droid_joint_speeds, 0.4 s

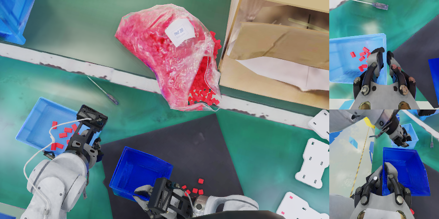R joints -111 -71 63 -117 -77 -28 18, 236 59 114, 42 87 -28, 84 -48 -25, 3. L joints 83 -69 -65 -107 77 -10 -62, 406 149 42, 49 -23 -84, -60 -79 -13, 5. Camera 201 -2 1025, 25 -5 -97, -20 -98 0

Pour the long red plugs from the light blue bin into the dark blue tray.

[0.10, 0.08, -0.13, 0.18, -0.62, 0.11, -0.35, 1.00, 0.00, 0.00, 0.00, 0.00, 0.00, 0.00, 0.00, 1.00]
